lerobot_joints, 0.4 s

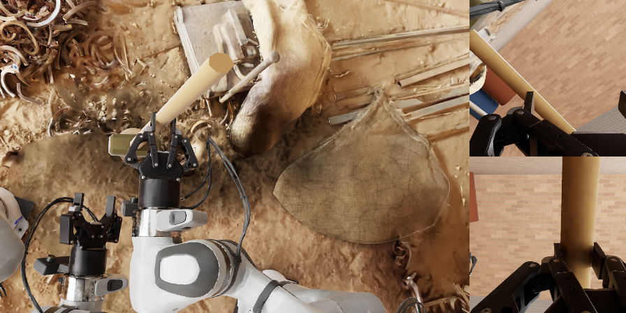R joints 25 -14 56 -139 -95 120 135, 277 122 393, 96 26 -9, -26 97 0, 33. L joints -28 -42 -106 -163 22 105 -100, 117 179 209, 97 23 1, -18 73 66, 87. Camera 77 234 1181, 22 -31 -92, 28 -89 37
{"right_j1.pos": 25.2, "right_j2.pos": -14.2, "right_j3.pos": 55.6, "right_j4.pos": -139.4, "right_j5.pos": -94.9, "right_j6.pos": 119.9, "right_j7.pos": 135.0, "right_grip.pos": 37, "left_j1.pos": -27.7, "left_j2.pos": -41.8, "left_j3.pos": -106.3, "left_j4.pos": -163.2, "left_j5.pos": 21.7, "left_j6.pos": 104.6, "left_j7.pos": -100.4, "left_grip.pos": 99}

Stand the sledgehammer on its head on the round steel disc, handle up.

{"right_j1.pos": 25.8, "right_j2.pos": -15.5, "right_j3.pos": 55.2, "right_j4.pos": -139.9, "right_j5.pos": -93.1, "right_j6.pos": 121.4, "right_j7.pos": 134.0, "right_grip.pos": 100, "left_j1.pos": -27.7, "left_j2.pos": -41.8, "left_j3.pos": -106.3, "left_j4.pos": -163.2, "left_j5.pos": 21.7, "left_j6.pos": 104.6, "left_j7.pos": -100.4, "left_grip.pos": 100}
